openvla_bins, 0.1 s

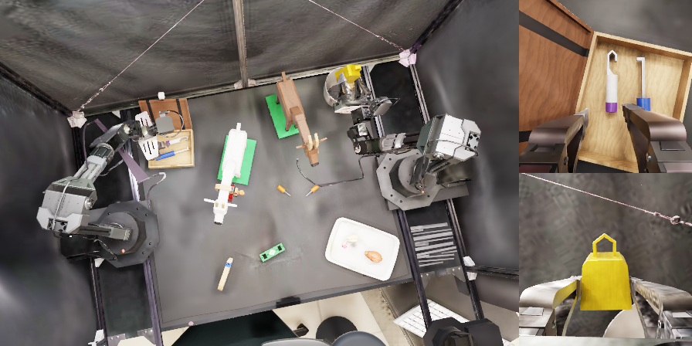R 272 -292 1212, -17 -98 8, 85 -10 52, 50. L -318 -111 1331, 32 4 95, 28 95 -14, 34. Camera 1346, 1 -15 -99

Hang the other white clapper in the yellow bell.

128 128 128 128 128 128 140 129 128 129 128 128 128 126
